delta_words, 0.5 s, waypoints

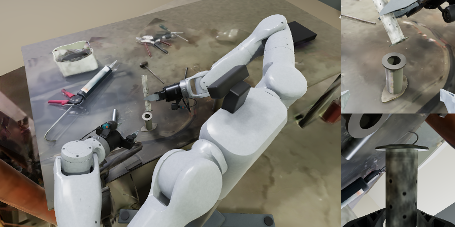R -96 675 593, -96 27 -6, -15 -69 -71, 23. L -157 673 438, 38 50 78, 90 0 -44, 75. Camera 840, 0 80 61, 100 0 0

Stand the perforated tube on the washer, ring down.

R left 5 up 8 near 33 tipaway 41 ccw 5 tipleft 9 close 12 L right 0 tipaway 0 close 1
